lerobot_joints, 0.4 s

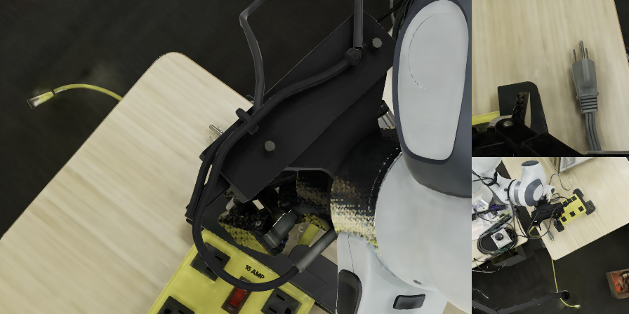R joints -81 5 28 -153 -99 156 -38, 357 251 84, 54 -5 -84, -15 -99 -4, 87. Camera 288 388 631, 16 -21 -96, -80 -60 0
{"j1.pos": -80.5, "j2.pos": 5.4, "j3.pos": 28.5, "j4.pos": -153.4, "j5.pos": -98.8, "j6.pos": 156.2, "j7.pos": -38.1, "grip.pos": 100}

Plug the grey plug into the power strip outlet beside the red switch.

{"j1.pos": -86.0, "j2.pos": 4.7, "j3.pos": 33.0, "j4.pos": -154.6, "j5.pos": -104.9, "j6.pos": 157.4, "j7.pos": -38.9, "grip.pos": 100}
